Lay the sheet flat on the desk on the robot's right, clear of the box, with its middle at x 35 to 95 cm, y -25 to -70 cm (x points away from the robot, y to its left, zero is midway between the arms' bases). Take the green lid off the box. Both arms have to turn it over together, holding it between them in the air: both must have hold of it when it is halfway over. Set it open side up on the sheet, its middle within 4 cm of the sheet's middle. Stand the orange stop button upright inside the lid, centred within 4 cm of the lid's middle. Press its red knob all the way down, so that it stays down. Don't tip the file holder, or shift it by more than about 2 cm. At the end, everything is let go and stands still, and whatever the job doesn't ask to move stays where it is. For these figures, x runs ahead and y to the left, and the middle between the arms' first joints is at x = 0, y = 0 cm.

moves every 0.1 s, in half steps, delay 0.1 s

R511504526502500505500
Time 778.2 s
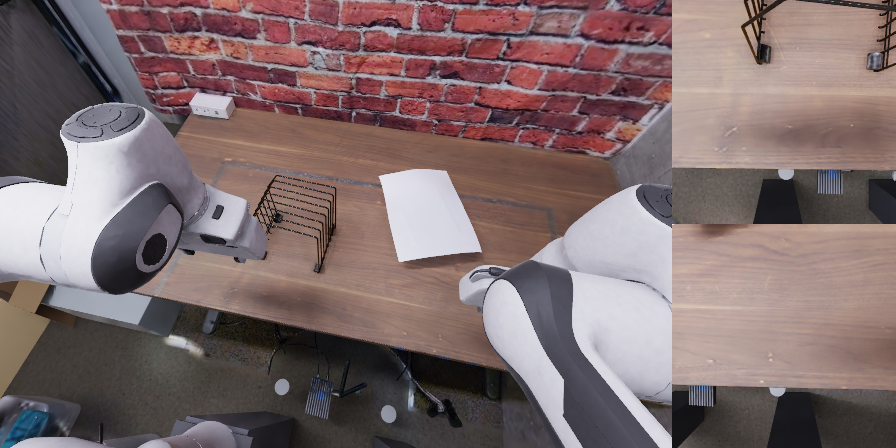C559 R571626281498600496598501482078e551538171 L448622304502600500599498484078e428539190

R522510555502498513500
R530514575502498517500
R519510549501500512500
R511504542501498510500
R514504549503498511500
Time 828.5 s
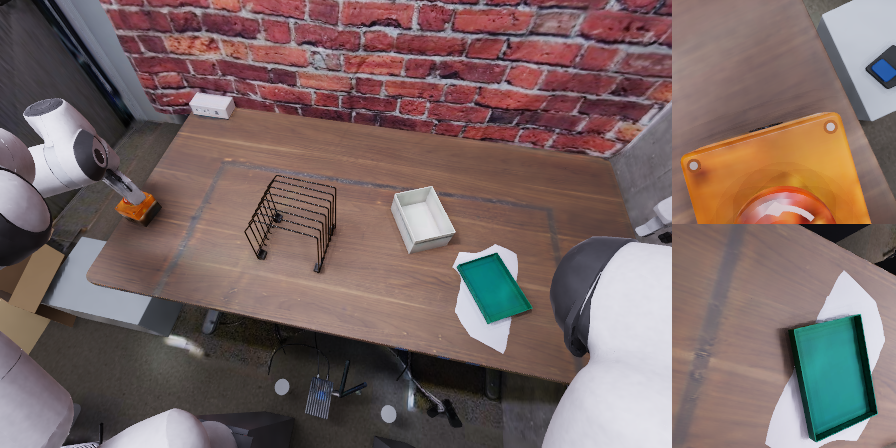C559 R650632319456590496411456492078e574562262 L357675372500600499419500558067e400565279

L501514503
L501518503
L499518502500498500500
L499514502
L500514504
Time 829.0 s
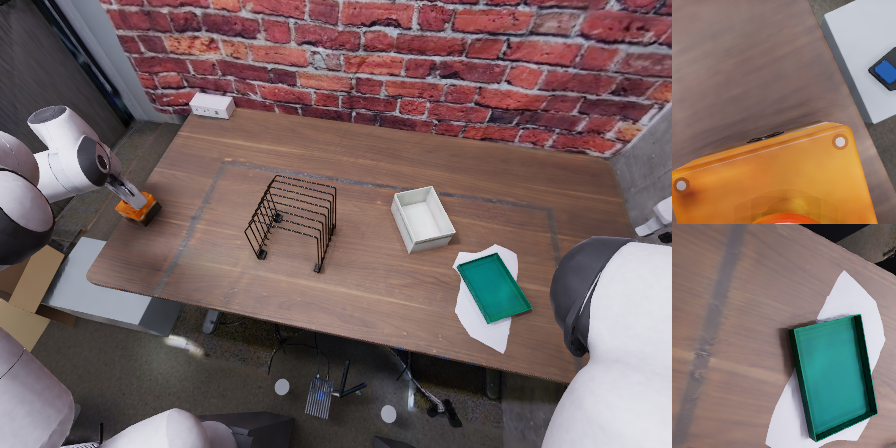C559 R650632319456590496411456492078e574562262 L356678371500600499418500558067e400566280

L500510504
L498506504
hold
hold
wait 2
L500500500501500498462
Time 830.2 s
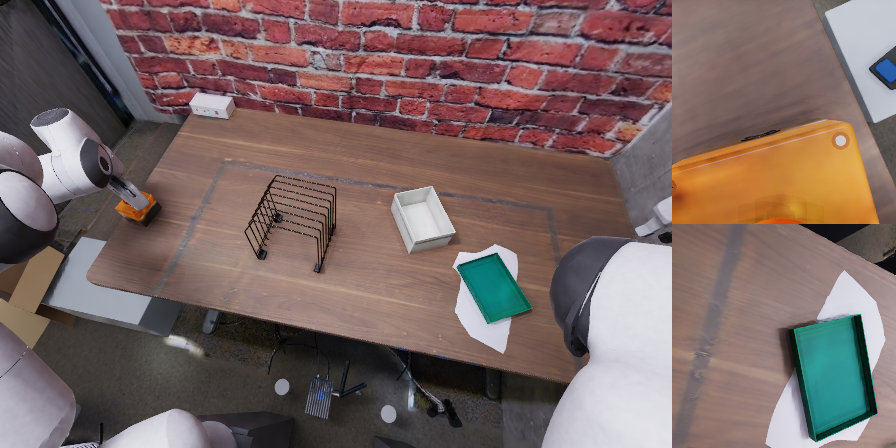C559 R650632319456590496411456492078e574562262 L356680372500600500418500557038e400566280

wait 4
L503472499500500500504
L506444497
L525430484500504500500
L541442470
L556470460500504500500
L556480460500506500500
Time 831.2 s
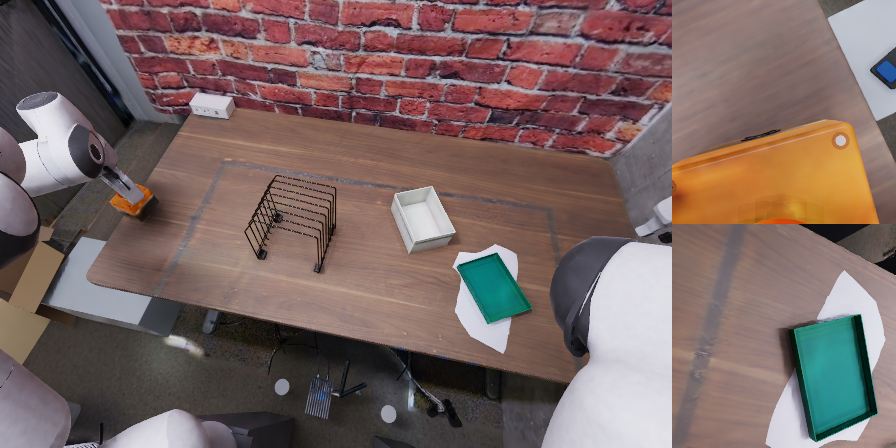C559 R650632319456590496411456492078e574562262 L362668368500600499420501559038e404558275

L555480462
L555480462503506499500
L556482460
L558484456502506501500
L535488473
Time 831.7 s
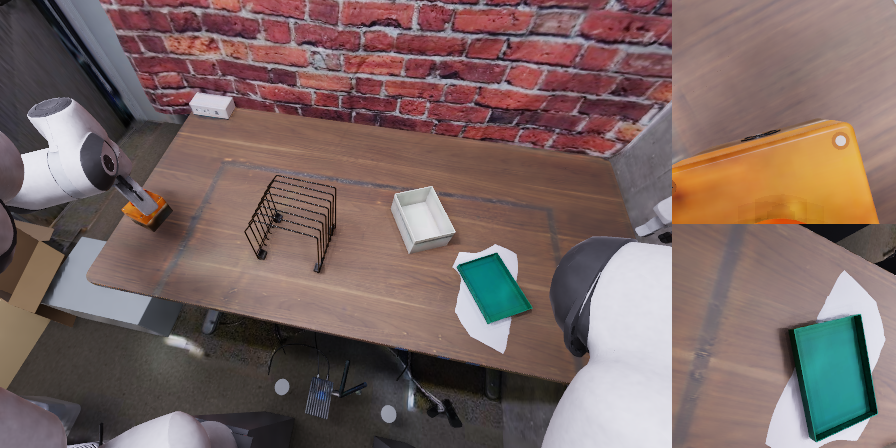C559 R650632319456590496411456492078e574562262 L377664358500600499423501564038e412548266

L537486474500504500500
L543488467
L562484454500504500500
L540486472
L535488473503502499500
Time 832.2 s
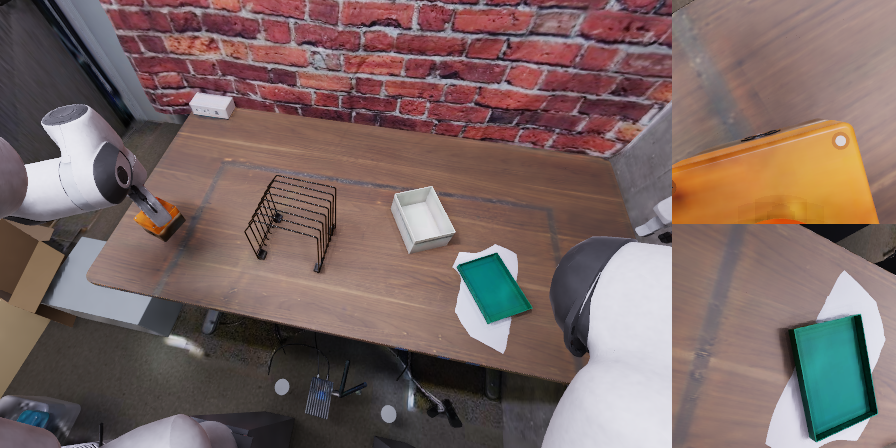C559 R650632319456590496411456492078e574562262 L389660350500600499425501567038e418542258

L540490467501504498500
L559484455501506498500
L541486470
L534490475502502501500
L542492468
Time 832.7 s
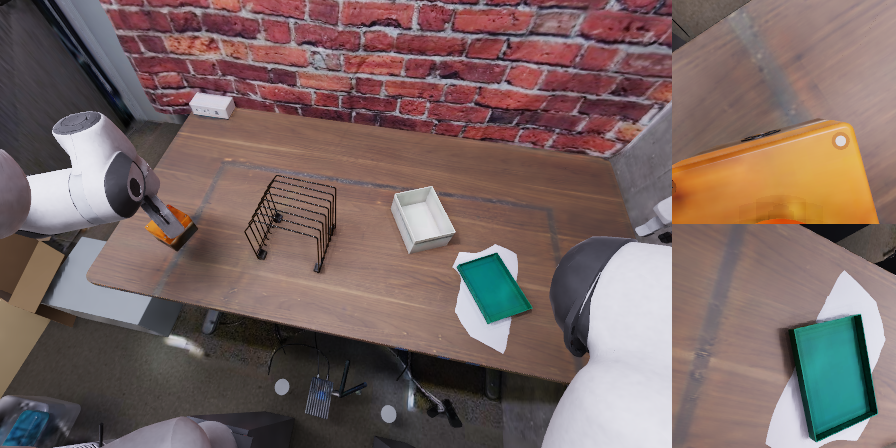C559 R650632319456590496411456492078e574562262 L399658342500600499428501569038e424537250

L561484455502504501500
L540484469
L533490472501502498500
L542494468501504498500
L563486455500506500500
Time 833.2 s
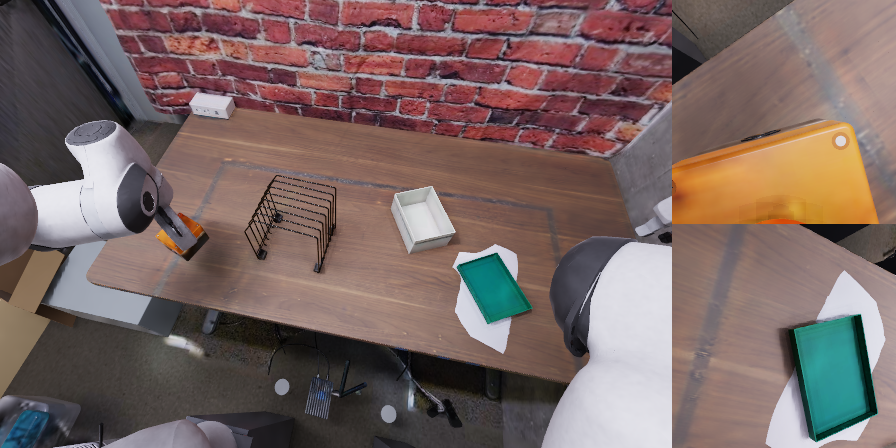C559 R650632319456590496411456492078e574562262 L410655334500600499430501572038e430534242

L541486470
L533490472502502501500
L541492470
L562488456501504498500
L543488471
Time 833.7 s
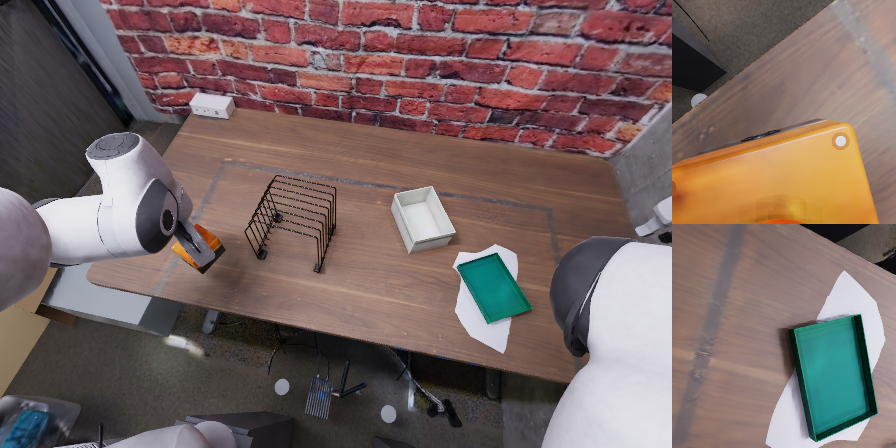C559 R650632319456590496411456492078e574562262 L423653325500600499433500575038e436532232

L535492473501502498500
L543492471500504500500
L564486457500506500500
L542488473
L536490476501502498500
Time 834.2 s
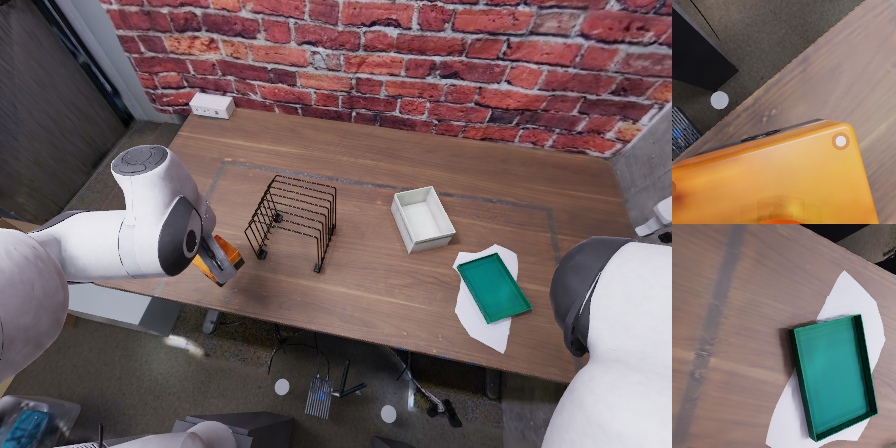C559 R650632319456590496411456492078e574562262 L436650317499600499436500577038e440532220

L545494472501504498500
L567488461501506498500
L542490473
L537492479500502500500
L546494477500504500500
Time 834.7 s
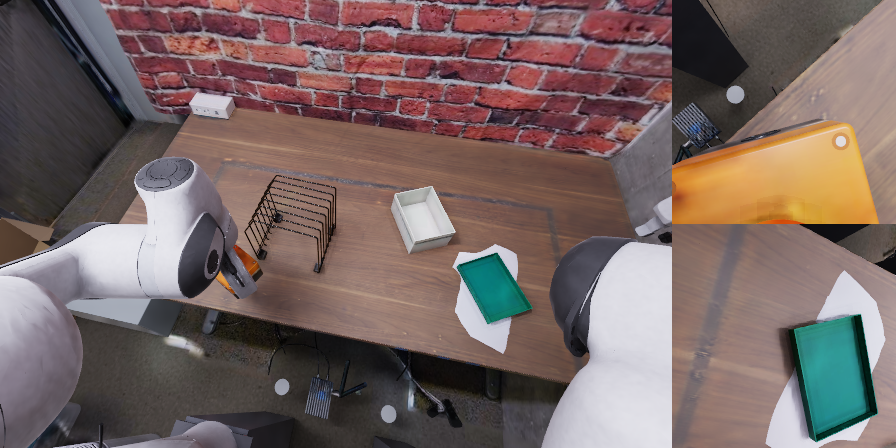C559 R650632319456590496411456492078e574562262 L447648310500600499439500580038e443533210

L569490465500506500500
L543490475
L537494482501504498500
L551494482501506498500
L573492474501506498500
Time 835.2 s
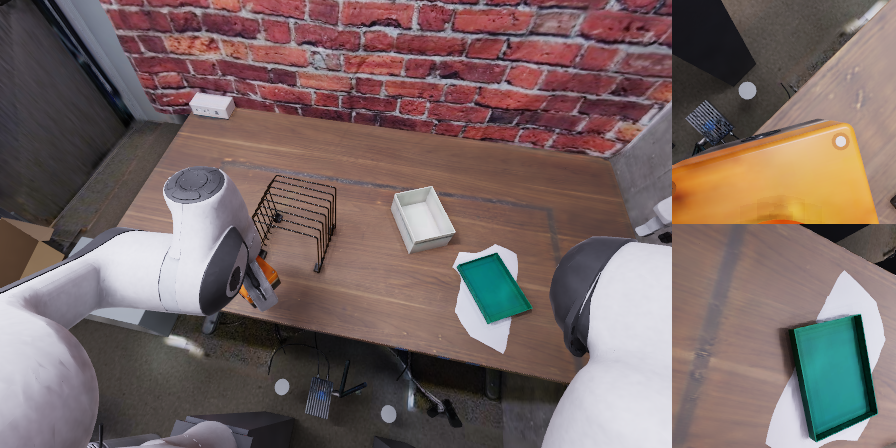C559 R650632319456590496411456492078e574562262 L460647304500600499444500583038e443534205

L546492482
L538494489500504500500
L551496489500506500500
L578494483501508498500
L550496488
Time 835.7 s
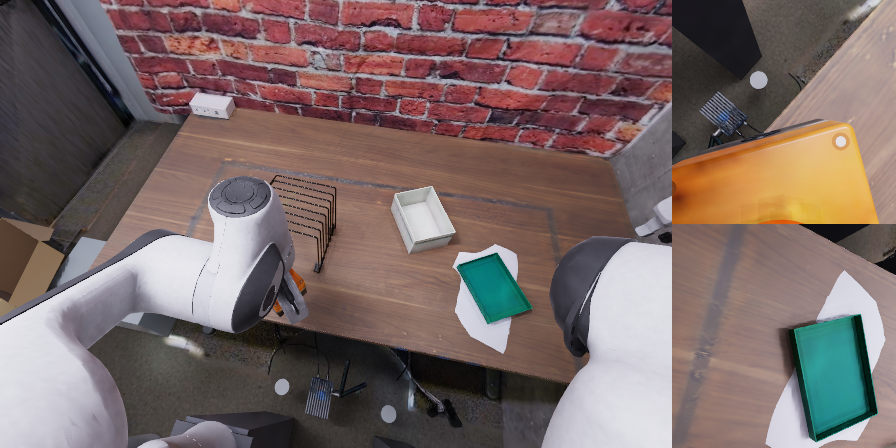C559 R650632319456590496411456492078e574562262 L475645299499600500449500586038e443535202

L539498496498504499500
L553500499498506499500
L578498495500508500500
L550498495
L540500501500504500500
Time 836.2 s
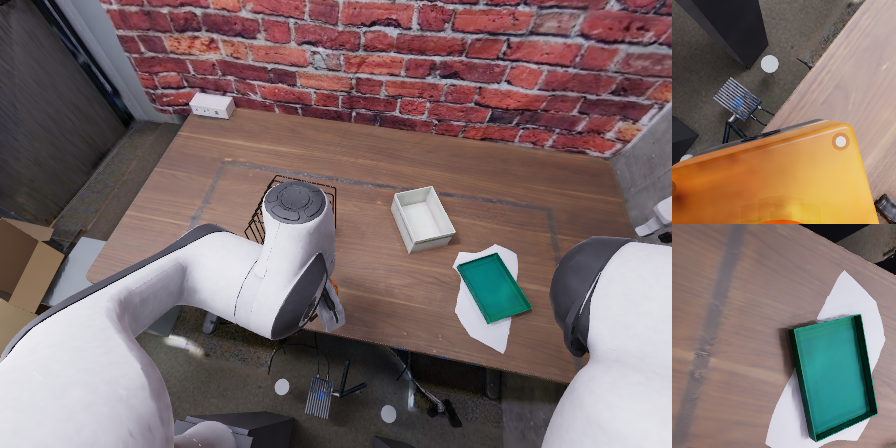C559 R650632319456590496411456492078e574562262 L490645297500600500454500589038e444534206

L551502507500506500500
L576502507500508500500
L547502505
L541502509500504500500
L552504510501506498500
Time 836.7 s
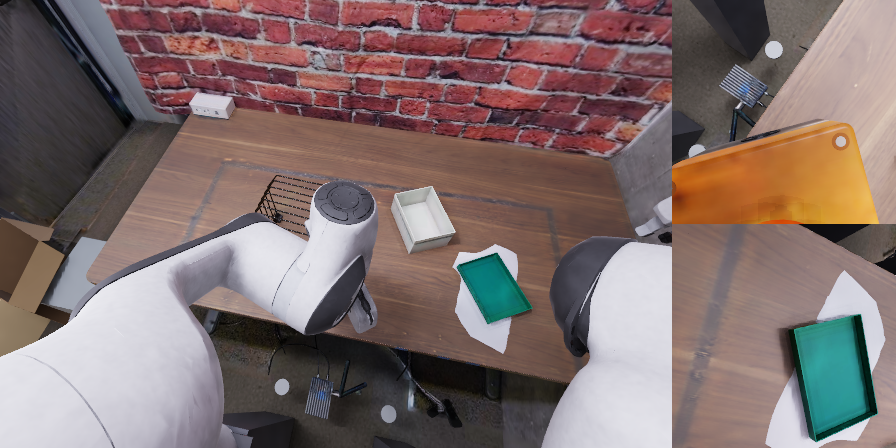C559 R650632319456590496411456492078e574562262 L503646298499600499458500591038e446533215

L578506511501508498500
L547506510
L539506512502504501500
L550506513502506501500
L577508512500506500500
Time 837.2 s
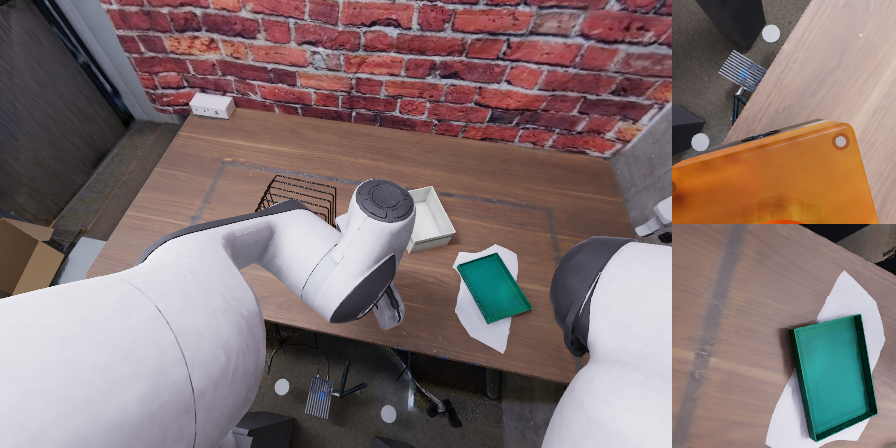C559 R650632319456590496411456492078e574562262 L516647300500600500464500593038e448533226

L548506512
L540506515500504500500
L551506512502506501500
L577510512500506500500
L548508512
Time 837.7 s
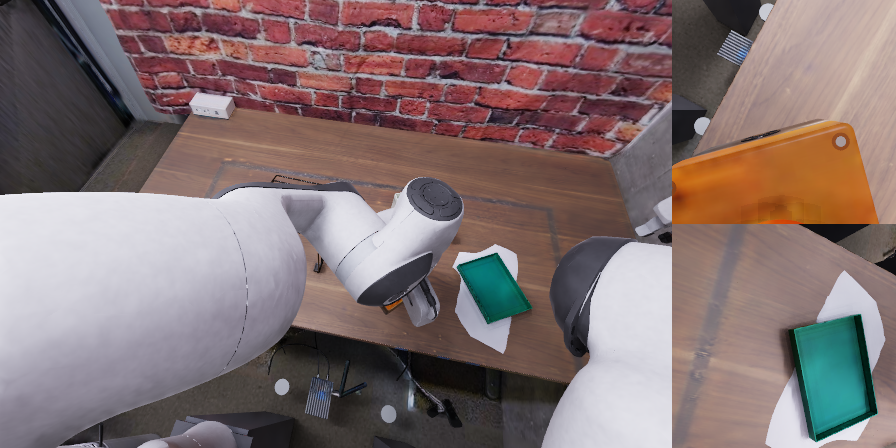C559 R650632319456590496411456492078e574562262 L532649302500600500469500595038e450536242

L540506515501504503500
L551506512502506501500
L576512511500506500500
L545512513
L540508515502504501500
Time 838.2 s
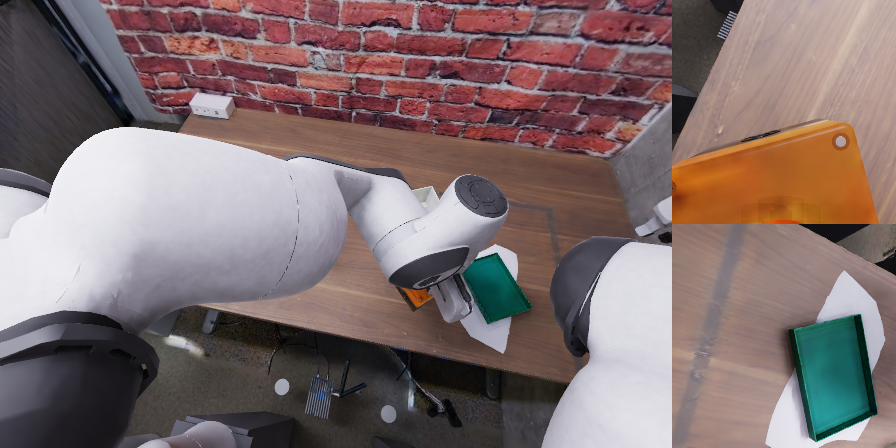C559 R650632319456590496411456492078e574562262 L547652305500600499474501597038e455543258

L553506511502506501500
L576512511499506502500
L548512512
L542508516502504501500
L552506512
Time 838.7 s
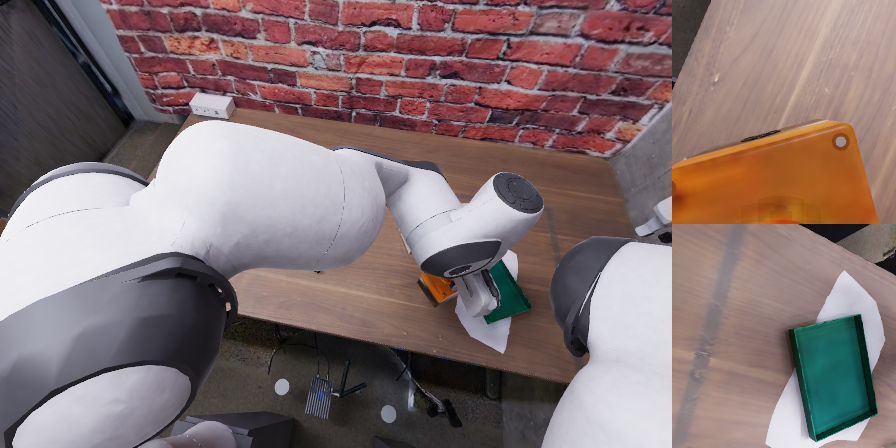C559 R650632319456590496411456492078e574562262 L559655308500600499478501598038e462551267

L575514509500506500500
L548512508
L542508514502504501500
L551506514502506501500
L577514510500506500500
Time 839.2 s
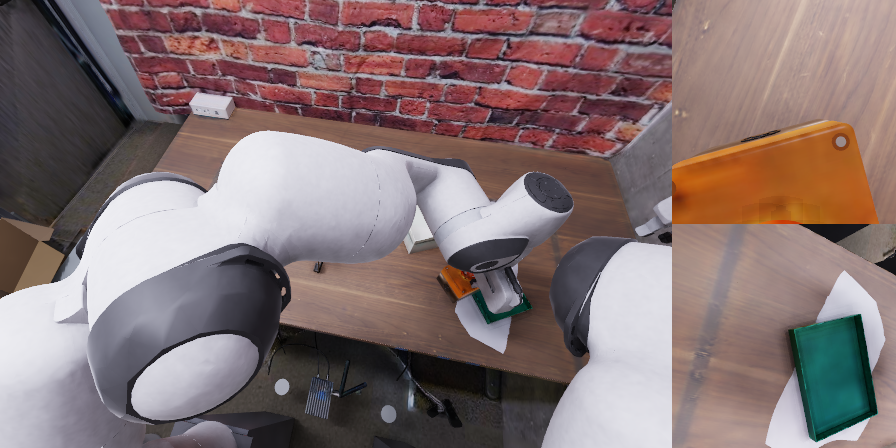C559 R650632319456590496411456492078e574562262 L573657310500600500482500598038e470559271

L549512506
L542506514502504501500
L551504514502506501500
L572514510499506502500
L550514504
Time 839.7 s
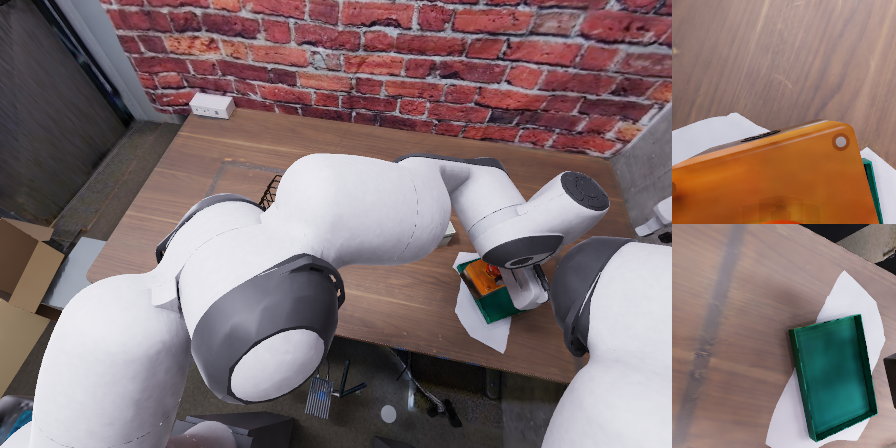C559 R650632319456590496411456492078e574562262 L588660312500600500487500599038e480570274

L535504510502504501500
L530498512
L536506506
L531510501499502502500
L522502505
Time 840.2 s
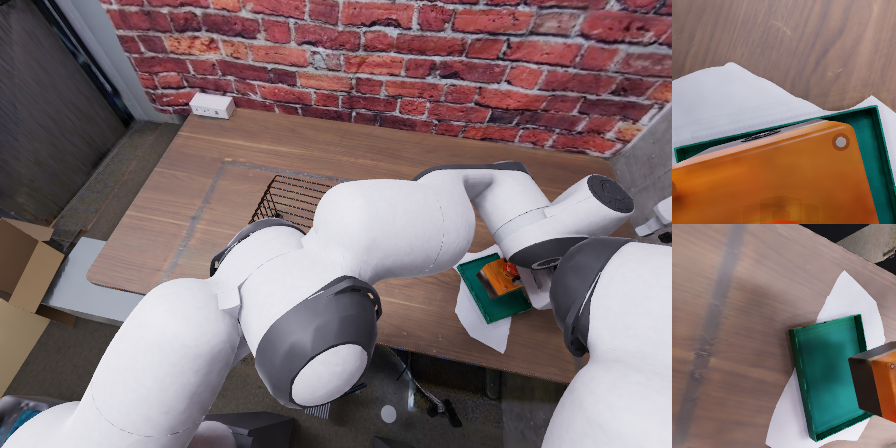C559 R650632319456590496411456492078e574562262 L598663314500600500489500599038e489580273

L515498506500504500500
L515500501
L516504500
L517502502
L517500502
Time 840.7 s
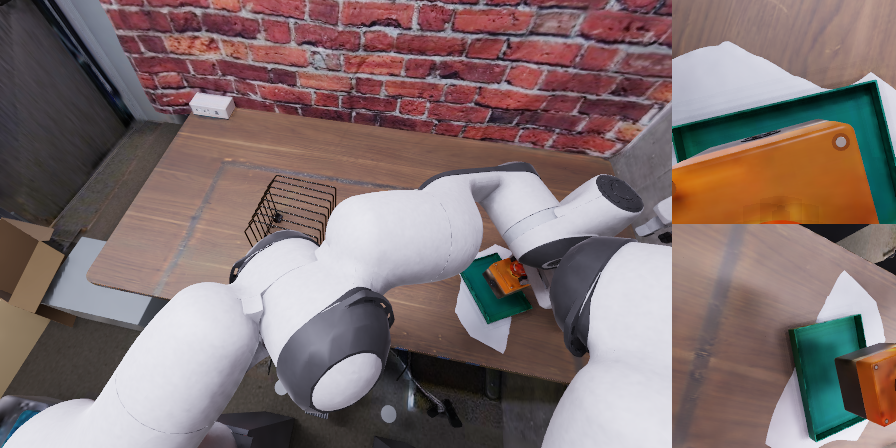C559 R650632319456590496411456492078e574562262 L602664315500600499491501600038e493586272

L511498501
L504498500
hold
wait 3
L496522500500504500500
L492542502
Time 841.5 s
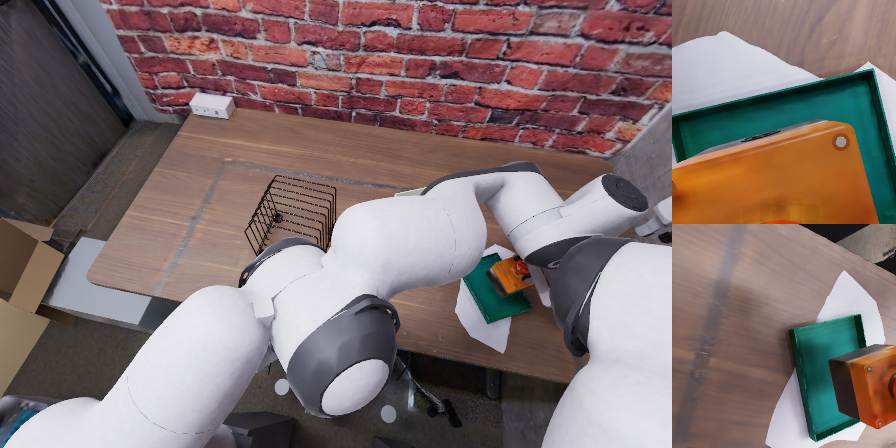C559 R650632319456590496411456492078e574562262 L603664315499600500492500600038e494588271

L491552504
L497526505
L499512502500502500500
L500514500
L498526499
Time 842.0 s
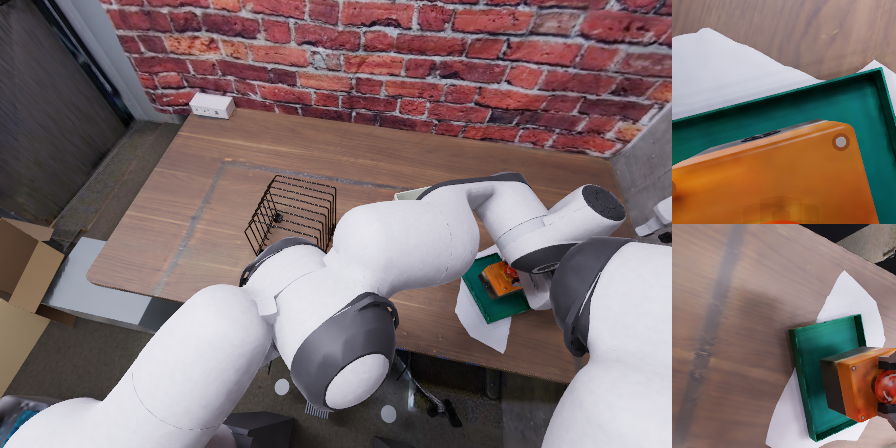C559 R650632319456590496411456492078e574562262 L602672316499600499493501600038e494590272

L501522503
L501514503
L502512501
L502516501
L502516501
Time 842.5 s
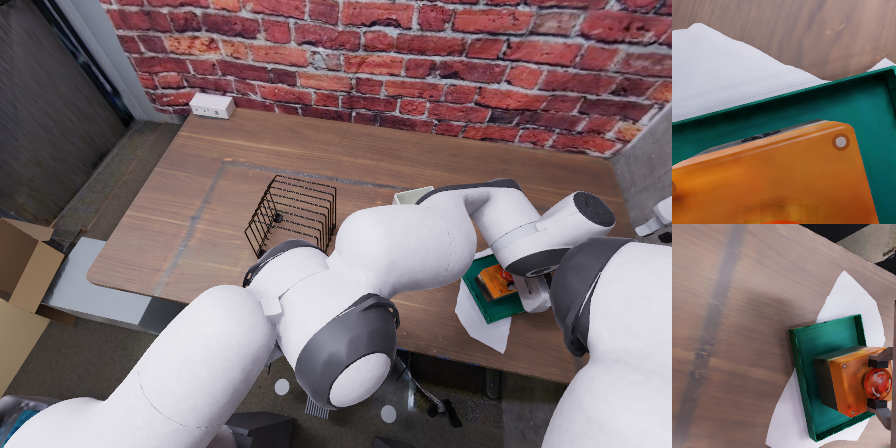C559 R650632319456590496411456492078e574562262 L601677316499600499493501600038e495592273

L502512501
L502504501
hold
hold
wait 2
L502498501501502498519
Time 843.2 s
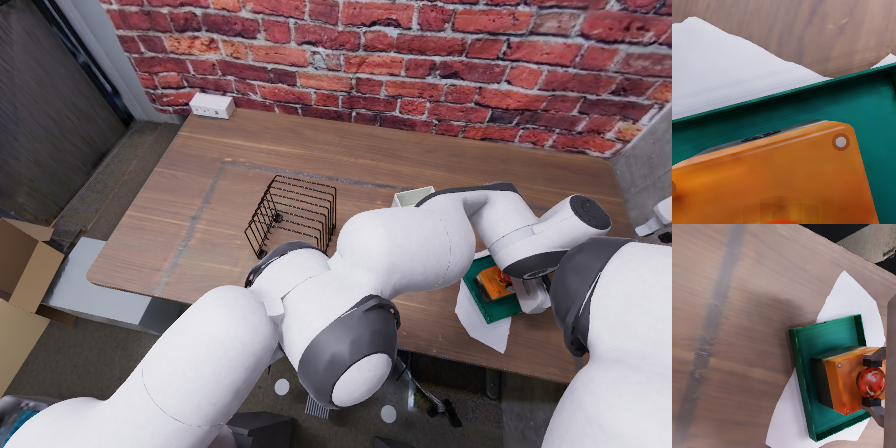C559 R650632319456590496411456492078e574562262 L602678316499600499493501600038e495593273

L502494501501502498519
L498482499500500500514
L496474498
L496470498
L499474497
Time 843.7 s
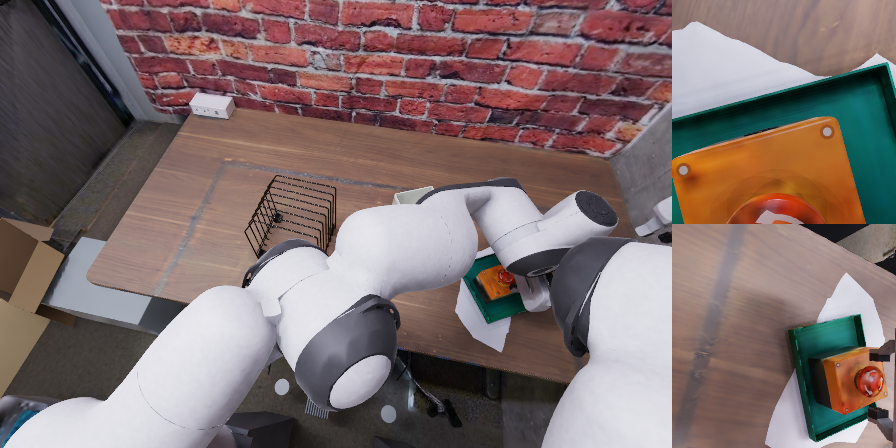C559 R650632319456590496411456492078e574562262 L602674316500600500494500600056e495592272

L497488496
L496496498
hold
hold
hold
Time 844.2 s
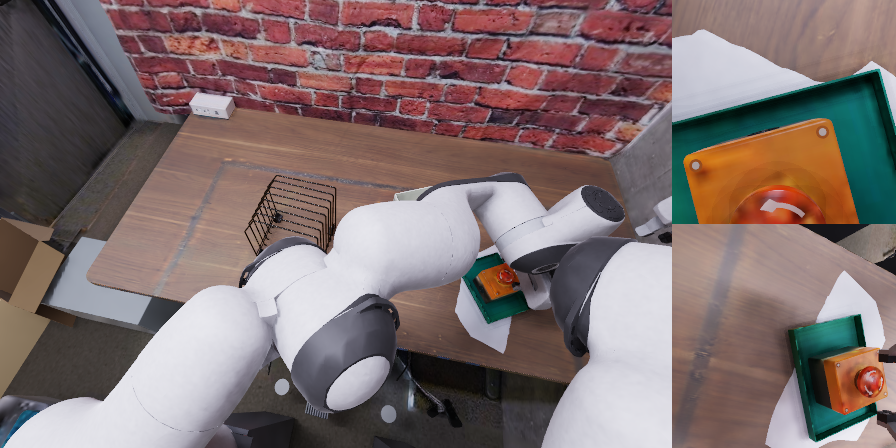C559 R650632319456590496411456492078e574562262 L602672316499600500494500600056e494590272

hold
hold
hold
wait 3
L500502500500500500460
L500502500500500500460
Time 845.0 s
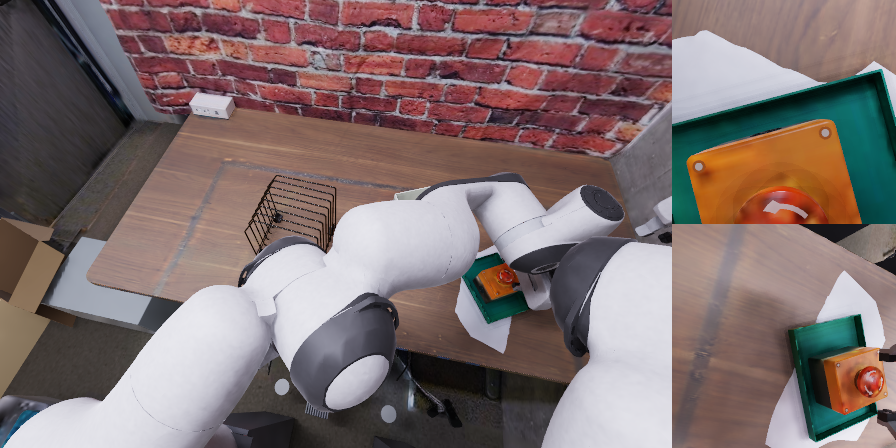C559 R650632319456590496411456492078e574562262 L602672316500600499494500600048e494590272

L500504500500500500461
L502506501500500500482
L502510501
L502512501
L502512501
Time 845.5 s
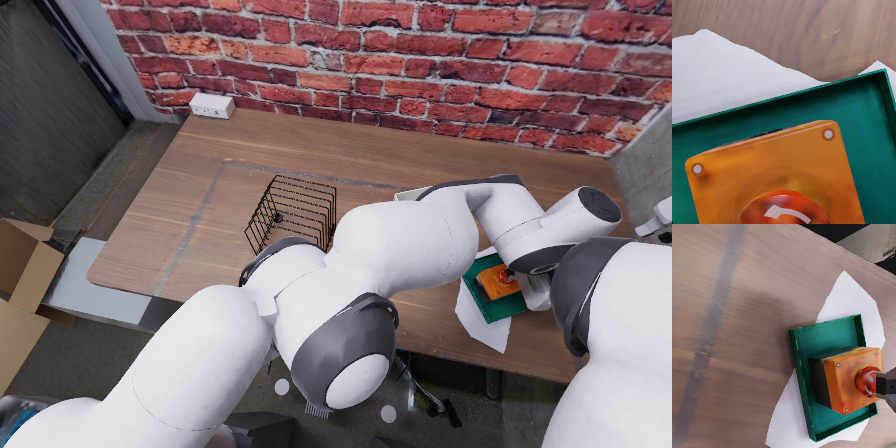C559 R650632319456590496411456492078e574562262 L601673316500600499494501600000e494590273

L502512501
L502512501
L502514501
L502512501
L502512501
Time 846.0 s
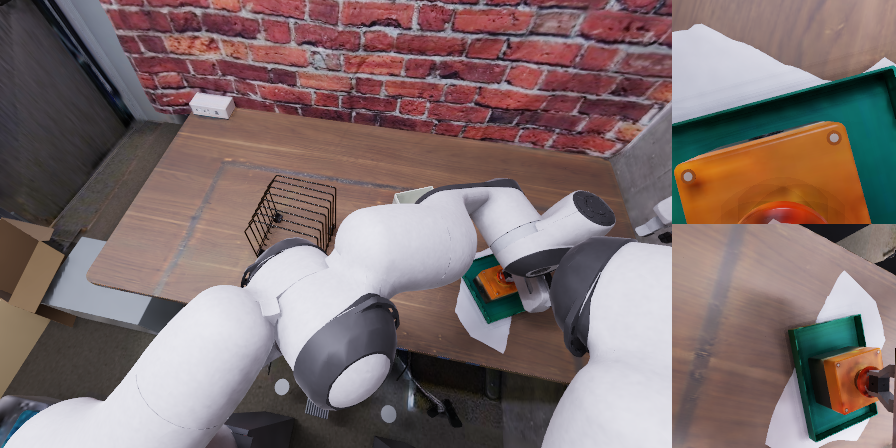C559 R650632319456590496411456492078e574562262 L601676316500600499494501600000e495592273

L502510501
L502514501
L502516501
L502514501
L502514501
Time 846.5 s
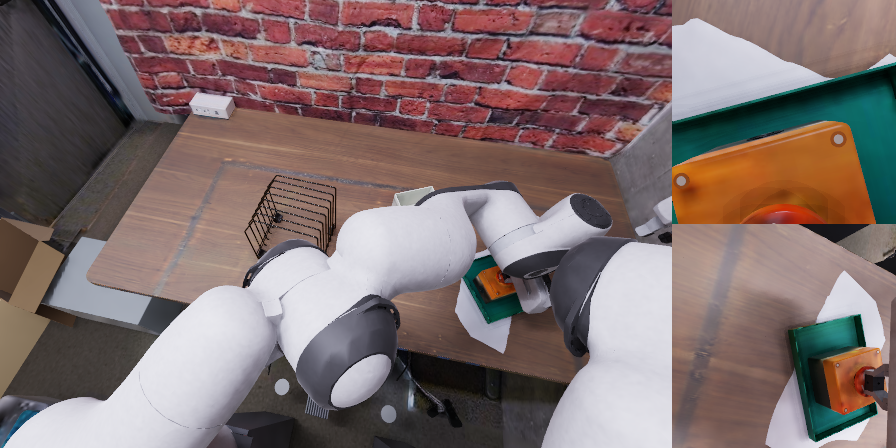C559 R650632319456590496411456492078e574562262 L602677316500600499494501600000e495592273

L501516503
L500500500
hold
hold
hold
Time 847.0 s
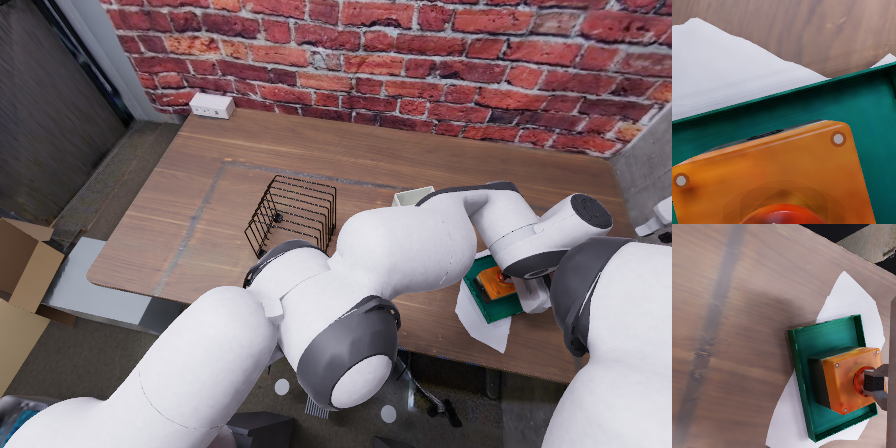C559 R650632319456590496411456492078e574562262 L602677316500600499494501600000e495592273

L500482500
L500462500
L500466500
L498488499
L501510498
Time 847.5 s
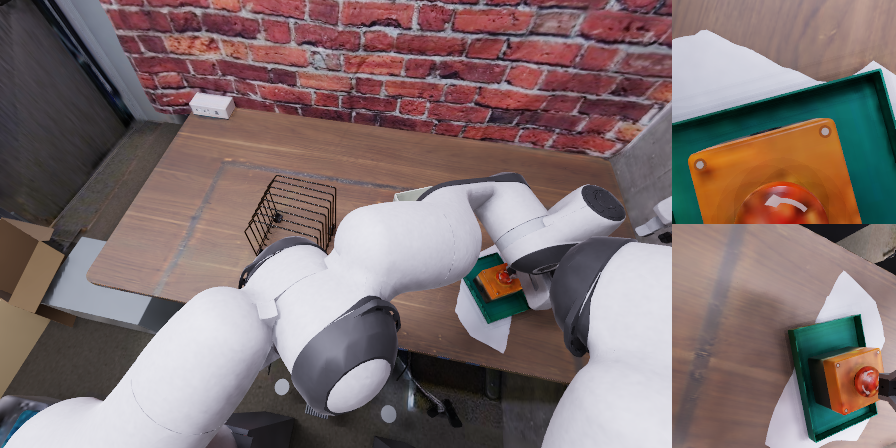C559 R650632319456590496411456492078e574562262 L602672316499600500494500600000e494590272

L502506501
L502496501
hold
hold
hold
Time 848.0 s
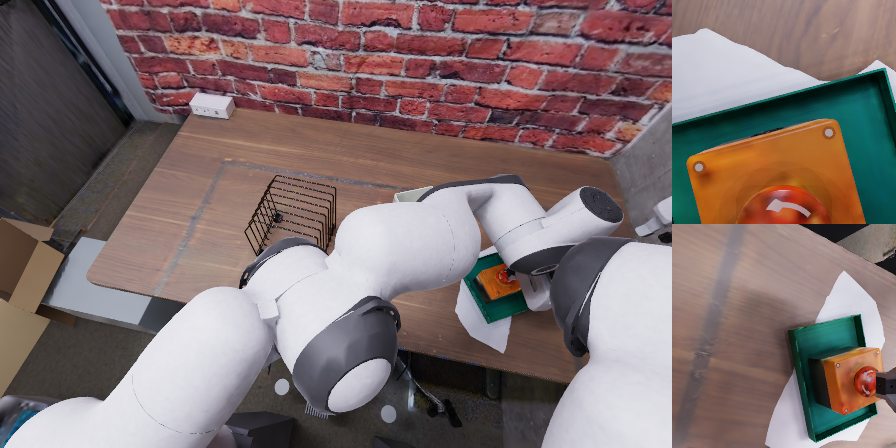C559 R650632319456590496411456492078e574562262 L602672316500600500494500600000e494589272

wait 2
L500454500498500499540
L499408502498500499540
L497374501500500500540
L496384500502500501540
L499448497499500502532
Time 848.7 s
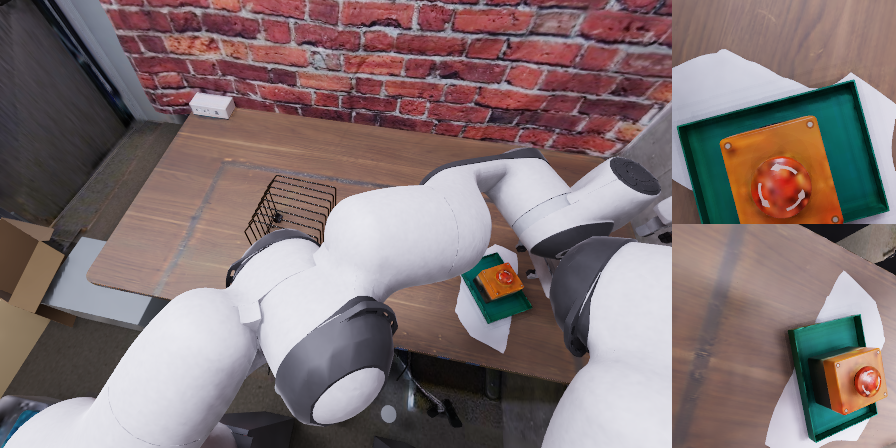C559 R650632319456590496411456492078e574562262 L602653316500600500494500600054e493583270

L500492500497500501518
L502512501
L502504501
L500494500
hold
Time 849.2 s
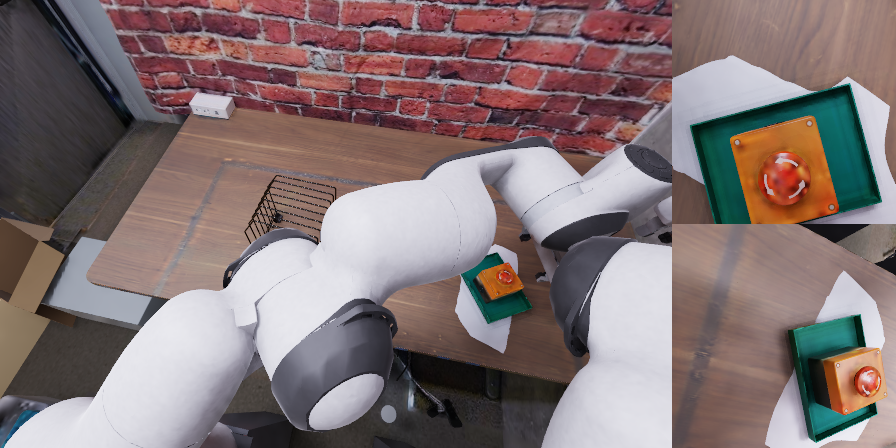C559 R650632319456590496411456492078e574562262 L602649316500600499494501600078e492581269

hold
hold
hold
hold
hold
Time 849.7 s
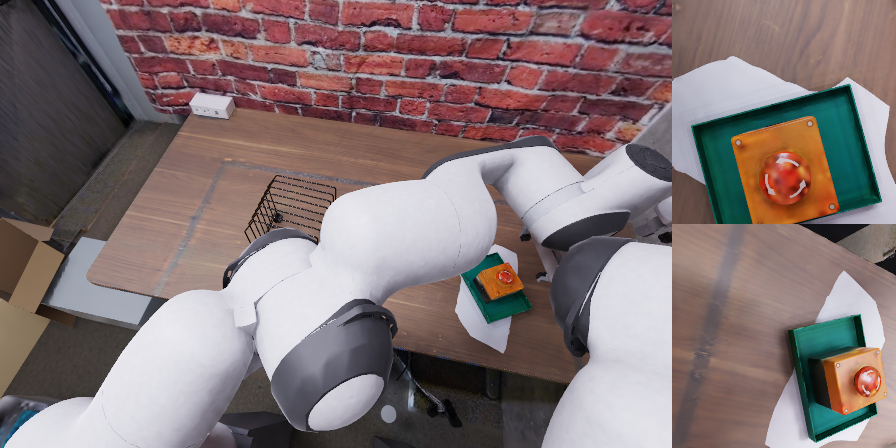C559 R650632319456590496411456492078e574562262 L602649316500600499494501600078e492581269

hold
hold
hold
hold
hold
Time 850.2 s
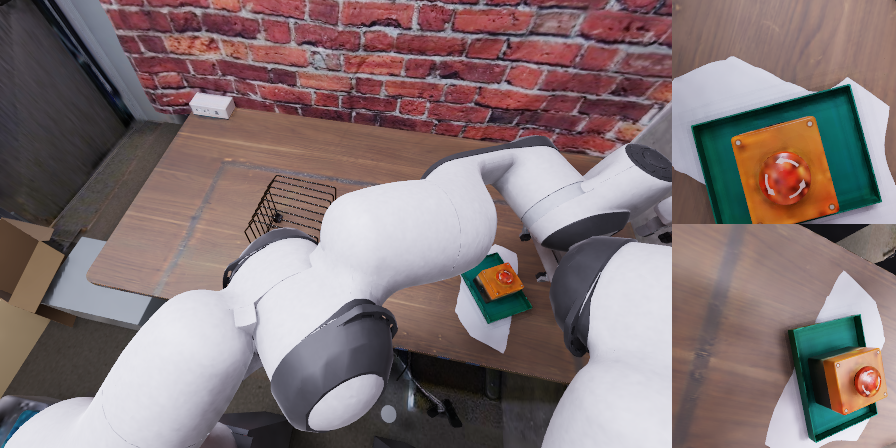C559 R650632319456590496411456492078e574562262 L602649316500600499494501600078e492581269

hold
hold
hold
hold
hold
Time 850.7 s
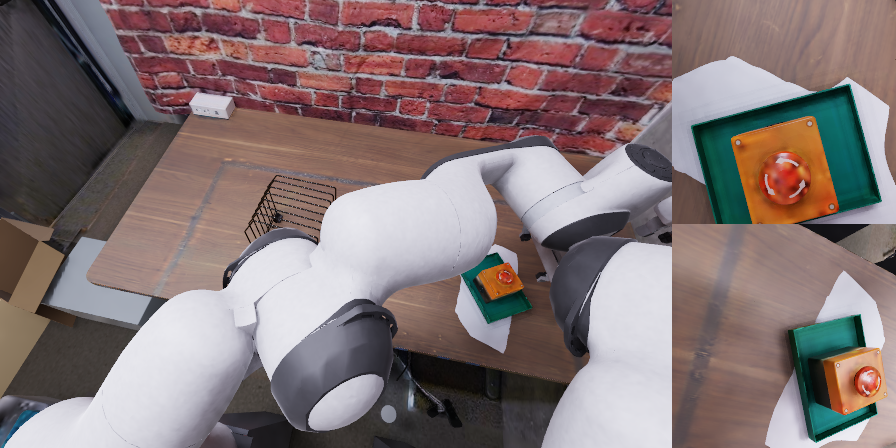C559 R650632319456590496411456492078e574562262 L602649316500600499494501600078e492581269

done
